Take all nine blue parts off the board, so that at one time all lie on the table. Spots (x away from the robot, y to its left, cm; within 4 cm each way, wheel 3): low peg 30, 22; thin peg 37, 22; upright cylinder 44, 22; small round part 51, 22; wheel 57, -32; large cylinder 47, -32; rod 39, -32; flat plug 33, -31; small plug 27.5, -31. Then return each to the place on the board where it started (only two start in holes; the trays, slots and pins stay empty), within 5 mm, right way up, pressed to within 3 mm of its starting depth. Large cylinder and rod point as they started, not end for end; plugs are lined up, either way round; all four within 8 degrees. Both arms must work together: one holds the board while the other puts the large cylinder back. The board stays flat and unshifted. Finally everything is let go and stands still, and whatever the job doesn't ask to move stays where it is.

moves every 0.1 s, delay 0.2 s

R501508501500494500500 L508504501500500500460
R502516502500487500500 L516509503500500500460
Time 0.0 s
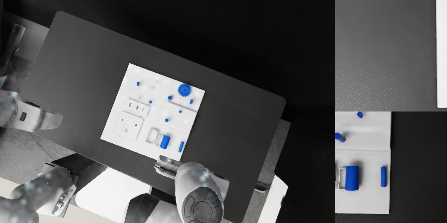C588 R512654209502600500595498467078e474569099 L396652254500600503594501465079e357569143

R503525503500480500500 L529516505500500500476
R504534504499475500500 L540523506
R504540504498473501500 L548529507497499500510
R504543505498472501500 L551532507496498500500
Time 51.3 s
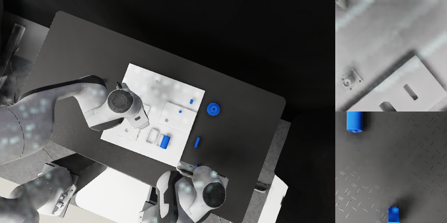C588 R529713193500600500594500466049e495565152 L461710260499600502551502414015e391578217

L448497508
L448497509
L448497509
L449497509
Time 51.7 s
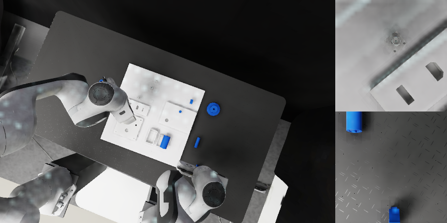C588 R529713193500600500594500465049e495565153 L446710266499600501551501414015e384576216

L449498510
L448498510
L449499510e488492489
L449502510e488494493
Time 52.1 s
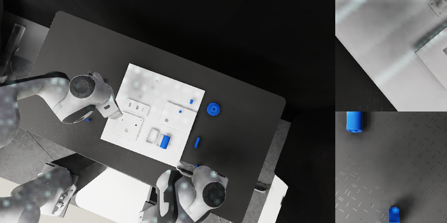C588 R529713193500600500594500466049e495565153 L432710271499600501550501414015e379574215

L450505509
L453507508
L461516505
L468525503
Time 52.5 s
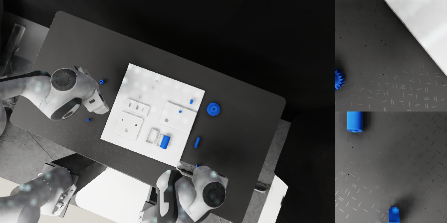C588 R529713193500600500594500466049e495565153 L418711276499600501551501414015e376574215

R500495502 L481528500
R499492505 L491530498498503498490
R497488517 L498524497498503498490
R491484530 L502517497498503499490
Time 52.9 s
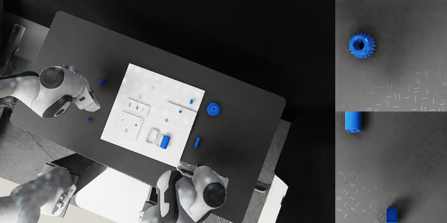C588 R530713193500600499594500467049e495565152 L408715278499600501552502414015e373575217

R485484543501502503500 L502510499
R484486550500502503500 L501506501
R484489548 L501505503
R484493548 L500505503
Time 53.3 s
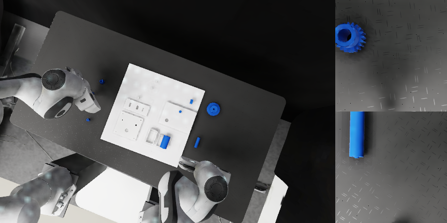C588 R531710200501600501594499467049e496565151 L408719277500600500551500414015e373577221

R487497547 L500505502
R490501544497502500500 L500505501
R491503545496501499500 L500506500
R492504546496501499500 L500506499
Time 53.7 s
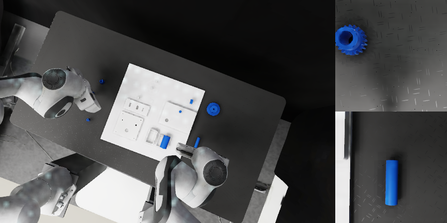C588 R527706215498600503594503466049e493566154 L408719277500600500550500414015e373577221

R492504545496501499500 L500506499
R492504547496502499489 L500504499
R492504548496502500489 L500502500
R492503546497503500500
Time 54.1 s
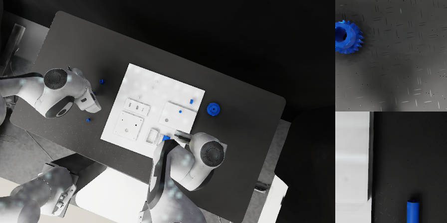C588 R526705228499600503594502467045e489568161 L408722277500600499549499413015e373578223

R492503548497503500507 L501500500
R492502548497503499500
R492502546497503499500
R493502542497503499500 L500500499
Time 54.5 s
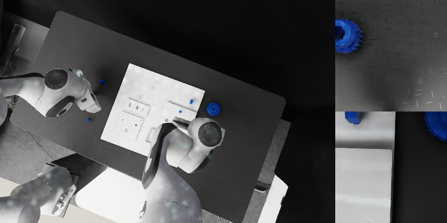C588 R524705241499600503595502468038e487571169 L408722277500600499549499413015e373579223

R494503536497503500500
R494503530497504500500 L499501499
R495502525497504500500
R496502521497504500500 L500501498
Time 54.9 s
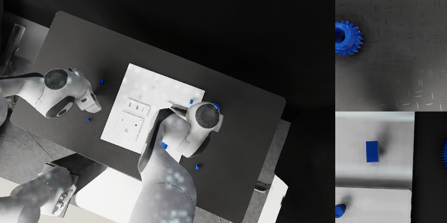C588 R522704252499600502595502469037e484575175 L408722277500600499549499413015e374579223

R496501517498504500500
R496501515498504500500
R496501513498504500500
R496500512498504500500
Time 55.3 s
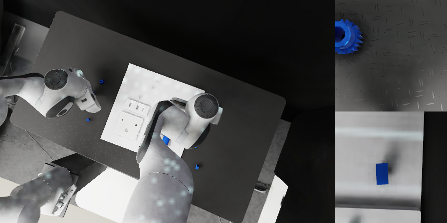C588 R522704258499600502595501468037e483577178 L408722277500600499549499413015e374579223

R497500513498504500500
R497500510498504500500
R497501507498504500500
R498501505498504500500
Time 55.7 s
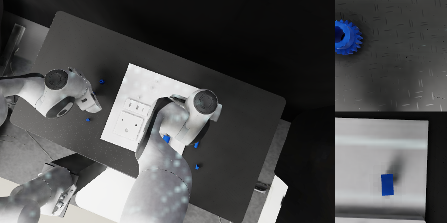C588 R521704261499600502595501468037e483578180 L408722277500600499549499413015e374579223

R498501503498504500500
R498500503498503500500
R498500503498503500500
R498500503498503500500
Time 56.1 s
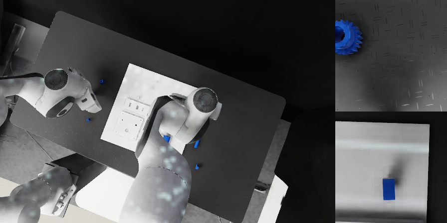C588 R521705262499600502595501468037e483579180 L408722277500600500549499413015e374579223

R499500502
hold
hold
hold
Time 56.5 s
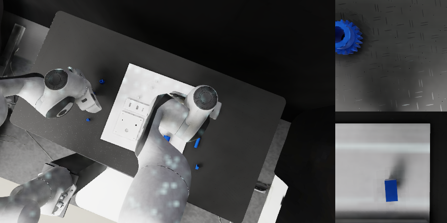C588 R521705263499600500594501465037e482579181 L408722277500600500549499413015e374579223

hold
R501499499
R501499499
hold
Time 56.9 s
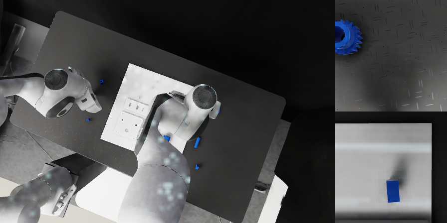C588 R520705263499600500594501465037e482579181 L408722277500600500549499413015e374579223

hold
hold
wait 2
R503505503500499500500 L499497499500500500523
R505510508500498500500 L499494499500500500523
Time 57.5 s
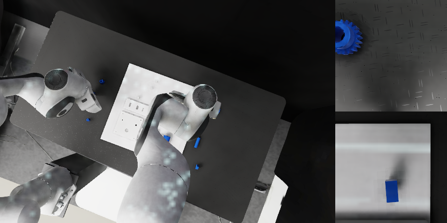C588 R521705263499600500594501465037e482580181 L408722277500600500549499413015e374579223

R509520515500496500500 L499494499500500500522
R512528522500495500500 L500493502
R512536522501494501500 L501492504
R511540519501493501500 L501492505
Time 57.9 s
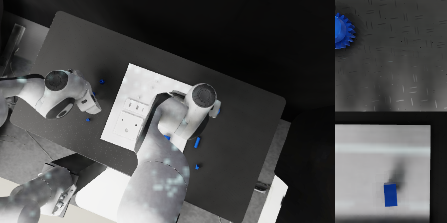C588 R521707264500600499594499466037e482581183 L408723276500600499549499413038e374579223

R508539514502495502500 L501492505
R505535510503497502500 L501492505
R502526507504498503500 L501492505
R501517505504498503500 L500493505
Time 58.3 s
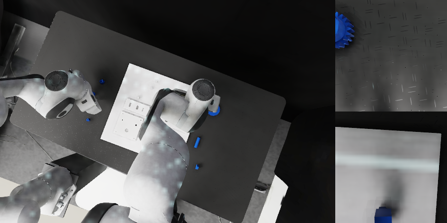C588 R524717267502600496595497470037e482588191 L408723276500600499549499413038e374579223

R501509505505499503500 L499496503
R501503505505499503500 L498498501
R501501506505499503500 L498501500
R501501505505499503500 L499502499
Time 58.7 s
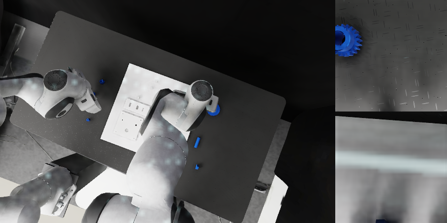C588 R524722267502600496596497471037e483592194 L409721277500600501549500413038e374578222

R501501505505499503500 L499493497
R501501505505499503500 L499484496
R502501504503499502500 L499469497
R501500502 L497457497
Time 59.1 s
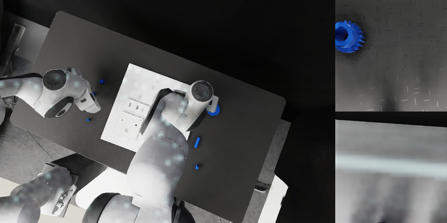C588 R524722268501600497596499471037e483592194 L408720277500600500550499413038e373577221

R500499501501499501463 L507456494501498501500
R499499501501499500463 L517460491502494501500
R498499501500499500479 L530472487501489501500
R499499500500500500490 L539483485501484500500
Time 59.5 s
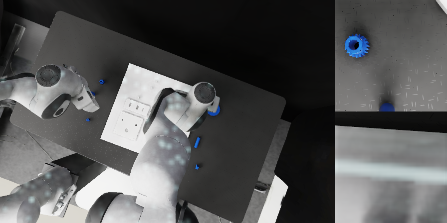C588 R525723268499600499596501471022e484592194 L409712277501600499552498415038e372573215

R499491498500500500490 L545492485500481500500
R499482496500500500490 L548497486500480500500
R500472488500499500490 L550499488500480500500
R502463480500497500490 L551499491500480500500
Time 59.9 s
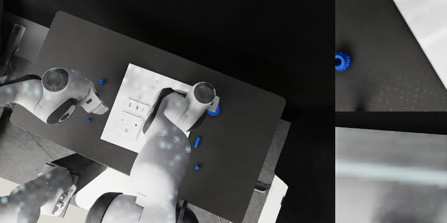C588 R524722269499600500596501472011e484592194 L420704273500600500565500424038e376569207

R503466464499493500490 L551500493500480500500
R502472449497489500490 L551503495500480500500
R502481440497487500490 L551505496499479499500
R502487436497486499490 L552508497499480499500
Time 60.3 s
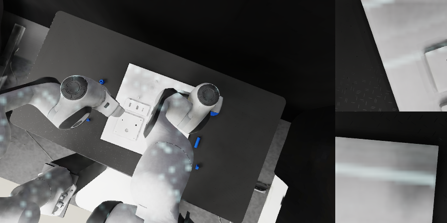C588 R526716267499600503597502475011e485587190 L434703267500600501579500439038e380570206

R503490437498486499490 L552510497499480499500
R504492438498486499490 L553511497499480500500
R504492439499486499490 L553511497499480500500
R505492440499485499490 L554511497499480500500
